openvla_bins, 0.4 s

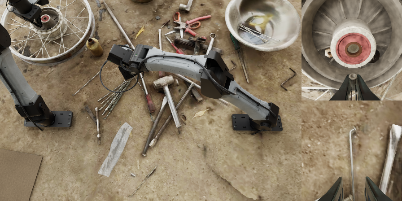R -93 -142 833, -21 -7 98, 85 -50 15, 29. L -506 -344 812, 1 31 95, 90 41 -14, 9. Camera 767, -1 -29 -96

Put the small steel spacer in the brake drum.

128 130 136 125 135 127 78 128 131 135 128 128 128 12
